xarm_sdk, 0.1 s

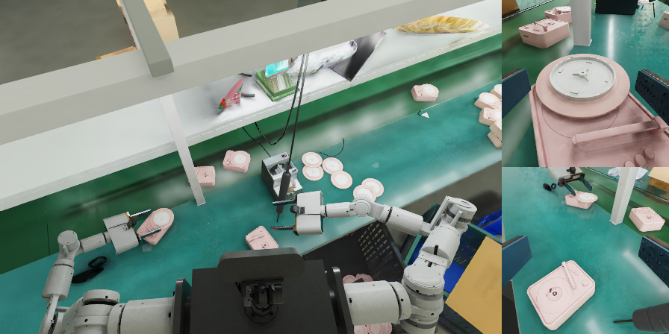R 364 -95 207, 17 90 -41, 98 -18 1, 94. L 444 426 64, 47 -81 -35, -87 -50 -1, 93. Camera -103 21 1254, 56 -3 -83, -7 -100 -1
right.set_servo_cartesian([363.6, -94.8, 206.7, 178.8, -65.8, 80.7])
right.set_gripper_position(847)
left.set_servo_cartesian([444.0, 425.7, 64.5, -178.9, -69.5, -61.2])
left.set_gripper_position(841)

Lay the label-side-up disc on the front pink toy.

right.set_servo_cartesian([363.6, -94.6, 206.6, 178.9, -65.7, 80.6])
right.set_gripper_position(850)
left.set_servo_cartesian([442.4, 430.0, 67.9, -178.8, -69.5, -61.2])
left.set_gripper_position(850)
